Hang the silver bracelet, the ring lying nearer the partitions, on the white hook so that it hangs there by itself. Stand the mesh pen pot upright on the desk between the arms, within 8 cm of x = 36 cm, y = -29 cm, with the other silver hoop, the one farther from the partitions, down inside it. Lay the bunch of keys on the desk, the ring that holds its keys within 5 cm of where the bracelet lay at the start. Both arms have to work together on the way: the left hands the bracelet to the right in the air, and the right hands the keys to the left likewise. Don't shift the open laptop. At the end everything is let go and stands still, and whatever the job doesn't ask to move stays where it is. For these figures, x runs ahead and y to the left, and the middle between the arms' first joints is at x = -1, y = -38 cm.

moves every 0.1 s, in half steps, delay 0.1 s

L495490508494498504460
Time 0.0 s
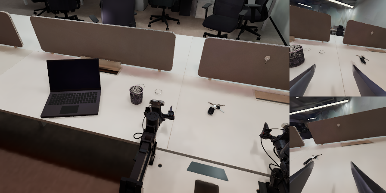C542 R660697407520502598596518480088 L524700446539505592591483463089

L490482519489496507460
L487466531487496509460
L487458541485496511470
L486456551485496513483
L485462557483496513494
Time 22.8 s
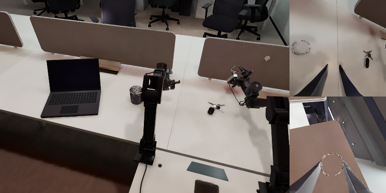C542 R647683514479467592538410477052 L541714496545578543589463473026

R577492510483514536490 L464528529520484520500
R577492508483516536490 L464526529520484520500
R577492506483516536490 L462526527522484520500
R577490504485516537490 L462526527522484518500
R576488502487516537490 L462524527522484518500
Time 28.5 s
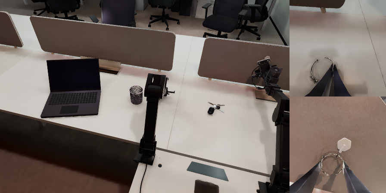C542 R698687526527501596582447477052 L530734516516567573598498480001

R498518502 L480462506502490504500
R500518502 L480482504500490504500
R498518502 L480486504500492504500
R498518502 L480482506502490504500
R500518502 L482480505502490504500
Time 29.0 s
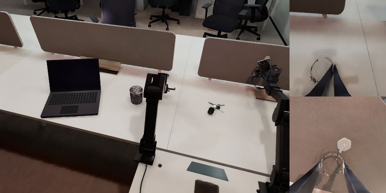C542 R698687526527501596582447477052 L530728516516567573598498480001

R500518502 L481480508502490504500
R498518502 L480482506502490504500
R498518502 L480482506502490504500
R498518502 L480486506502490504500
R498518502 L481492508502490504500
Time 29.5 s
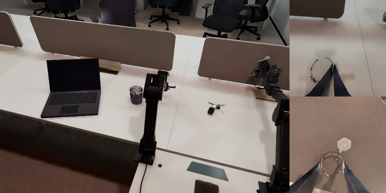C542 R698687526527501596582447477052 L530724516516566573598498480001

R500518502 L481496508502490504500
R500516502 L481496508502490504500
R498512502 L480498506502490504500
R498508502 L480498506502490504500
R498508502 L480498506502490504500
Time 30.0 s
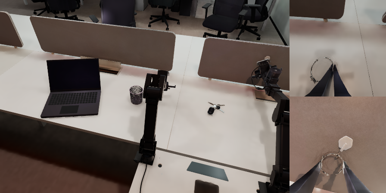C542 R698689526527501596582447477052 L530724516516567573598498480001

R498508502 L480498506502490504500
R500506500 L481498508502490504500
R498506500 L484498505502492502500
R498506502 L490498505
R498506502 L492498505
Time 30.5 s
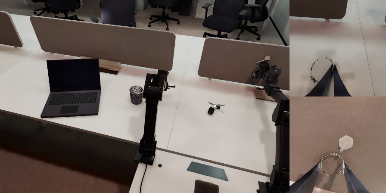C542 R698689526527501596582447477052 L529724516514567573598500482001

R498506500 L492498505
R498508500 L492498505
R498506502 L492498505
R498506502 L494498502
R498506502
R498508500
R500508500
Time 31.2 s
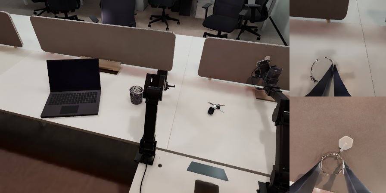C542 R698689526527501596582447477052 L528724516513566574599499483001

R500508500498500500524 L496494500
R498506502498500500524 L492486499496498498500
R498506502498500500516 L488478497494496499500
R500506500 L488476495492496497500
R495508488 L485478491490496495500
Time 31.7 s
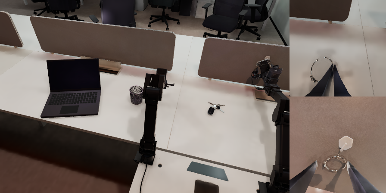C542 R698689526527501596582447477074 L526720517511567573599499486001

R492508479 L485482491488494495500
R486496455 L485482491488494495500
R481478435 L485484489488496495500
R484472451506500498500 L489490491492498495500
R474484458502500502500 L487490491490496495500
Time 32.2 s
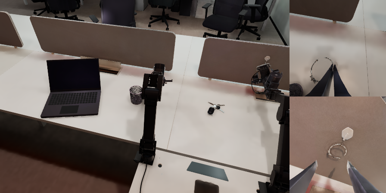C542 R695691516527503596582447478074 L522715516510572569599494491001

R460502453495502508500 L487488491487496493500
R446510456489504515500 L483484489487496493500
R437508463489506517500 L481486488487494493500
R437518467486508521484 L481486486485494493500
R441528469482510524484 L483486485485494491500
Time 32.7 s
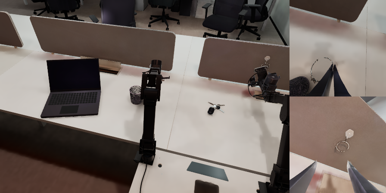C542 R683693507529514595586454480067 L517711514510576564599490497001

R439530471480510524490 L481486486485494491500
R439530471480510524500 L481488486485494491500
R439532471480510522500 L481490484485494493500
R439534469478512522500 L481494484483494491500
R439532469478512522500 L480494482483494491500
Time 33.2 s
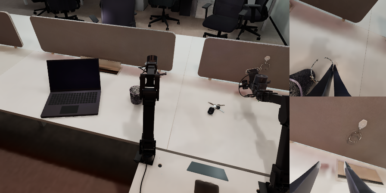C542 R667699500532533589592466480058 L512706512510581558599485504001

R439532469478512524500 L480496482483492491500
R439528469478514524500 L482500481481492492500
R441526467478514522500 L482498481483494491500
R441528465478514520500 L480498480483494489500
R441528463478514520500 L480498482483492489500
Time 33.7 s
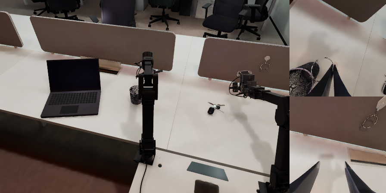C542 R652706494531552579595478477058 L506703510511586551597480513001

R441528463478514520500 L482500479481492490500
R441532461476516520500 L484500477481492492500
R442538459473516518500 L482498477481492492500
R442542457473516518500 L482498477483492489500
R444538456473516516500 L482502477481492490500
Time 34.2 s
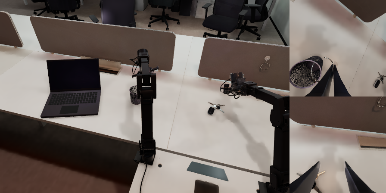C542 R636710486529569567595490470058 L500700507513590543594476523001

R444534454473516516500 L484502477481494490500
R444534452473516516500 L484502475481494490500
R444536450473516516500 L484502475483492489500
R442536451471516516500 L486504475483492489500
R442534449471516514500 L486504475481492488500
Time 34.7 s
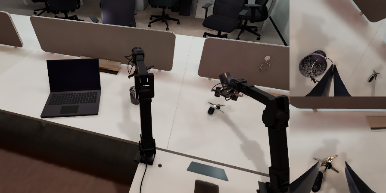C542 R622716478524583551592497461058 L495698503515593535591473532001

R443532446471516514500 L486506475481492488500
R443530445473516514500 L486508475481492490500
R469522460481510508500 L497508482485496491500
R473520464482510505500 L499510484487496491500
R471518466482510505500 L497510484487496491500
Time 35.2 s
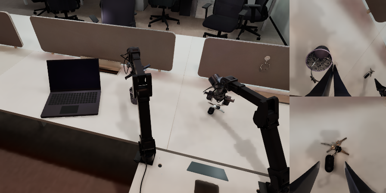C542 R610720471519591537588500452058 L492698500518594527588472539001

R467518463480510506500 L493510483487496493500
R477516470484506503500 L499510486490498495500
R486514473486506501500 L503510488491498493500
R488512475488506501500 L501512490491498493500
R488514475488506501500 L499512490491498493500
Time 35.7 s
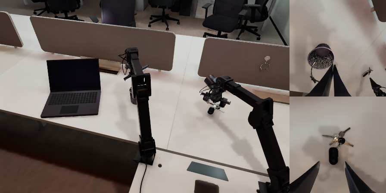C542 R604721466517594528585501447058 L489699499520595524586471543001

R486512477488504501500 L501512490490498495500
R490510479488502501500 L503510490492500495500
R492512479488502499500 L503510490492500495500
R492512479490504499500 L501510490492500495500
R490512477490504499500 L501510490492500495500
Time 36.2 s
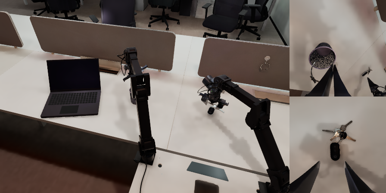C542 R600722464515596524584501445058 L488700498521596521585472545001

R497508482492502499500 L503508492494500495500
R503506486492500499500 L505506492496500496500
R505506488494500497500 L507506493496500496500
R505508488494500497500 L507506493496500496500
R507508489494500497500 L505502494
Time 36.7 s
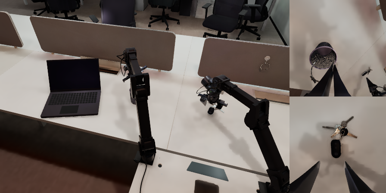C542 R599723463514596523583501444058 L488701498521596520584472546001

R507508489494500497500 L505502494
R505508490494500497500 L507502493
R505508490494500497500 L507504493
R505508490494500497500 L505504494
R505506488494500497500 L505502494
R507506487494500497500 L507502493
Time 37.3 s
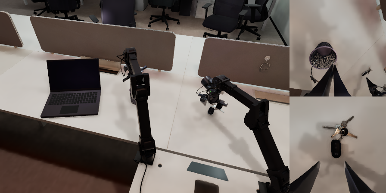C542 R599723463514596523583501444058 L488701498521596520584472546001

R507508489494500497500 L505502494
R507508489494500497500 L505502494
R516524497494494497500 L507532493
R524542502494490497500 L507562493
R525540506496490496500 L506564498
R514530505500492498500 L502558502
R506530500 L500560502
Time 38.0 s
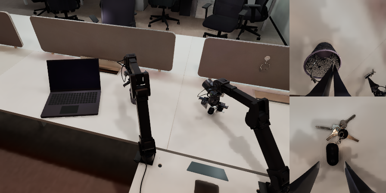C542 R603731464514597521585499447058 L488713497521596519584472546001

R502528496 L498568500
R501524494 L496568498
R501514494 L498542498
R503508494 L502518498
R503502494498500498460 L506506498
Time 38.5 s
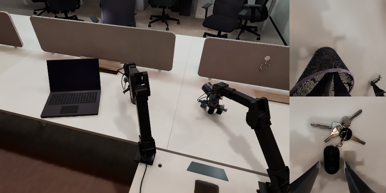C542 R602736465513597522586500448058 L487723497521596520584472547001

R503502492496500498460 L505506494
R505500490496498496460 L505506494
R505500490496498496465 L505506494
R505502490496498496465 L505506494
R505502490496500496465 L505506494
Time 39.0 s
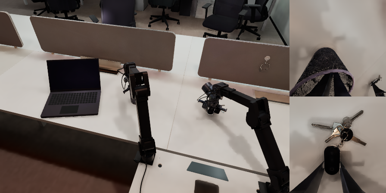C542 R602736465513597523586500448035 L487724497522596520584471546001

R505488490498500498490 L505506494
R505476490 L503504494
R505450492502498500490 L502502496
R505434492504498500490
R503444492504498500490
R503456490502500500490
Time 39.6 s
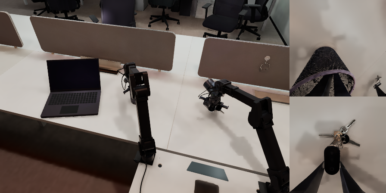C542 R602727465511596527585504448035 L488724497522596519584471546001

R505464490502498498490
R505462492
R503464494502500498490
R505472492
R505476490500498498490
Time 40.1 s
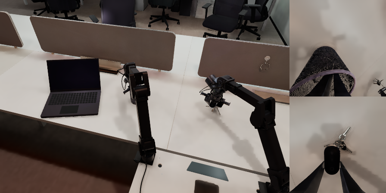C542 R602720465510595529586506449035 L488724496523596519584471546001

R505478492
R505478492
R505480492500500498490
R505482492
R505486492
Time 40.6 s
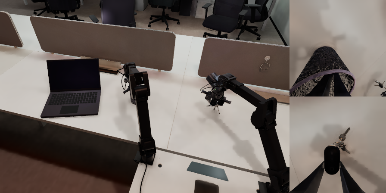C542 R602716465509595530585508449035 L488724497523596519584471546001

R505490492
R505494492
R505494494
R503494494
R503494494
